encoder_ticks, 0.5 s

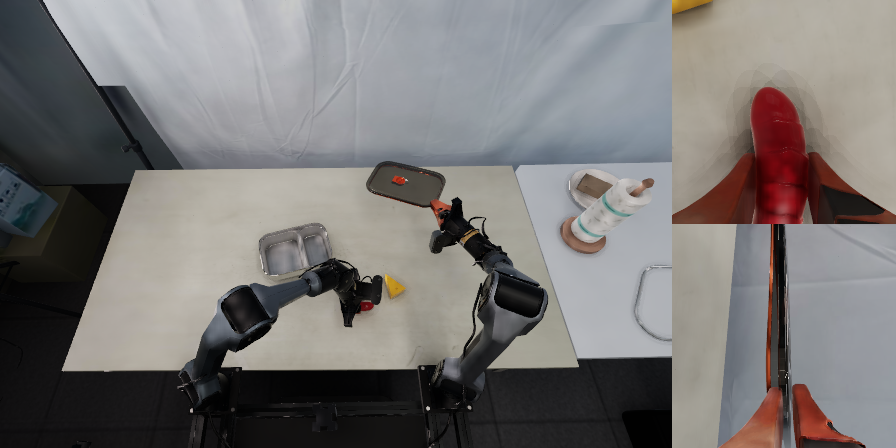R joints -23 110 -50 -63 -60 -56, 460 -307 180, 87 46 -18, 17 7 98, 6. L joints -56 120 -79 -18 44 56, 218 -81 20, -5 -25 -97, -99 14 2, 28. Camera -89 -26 1020, 50 0 -86, -1 -100 -1
1789,3297,1480,1330,1368,1412,6,1416,3419,1144,1845,2552,2682,28

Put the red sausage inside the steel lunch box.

1789,3297,1480,1330,1368,1412,0,1416,3402,1139,1864,2569,2640,12
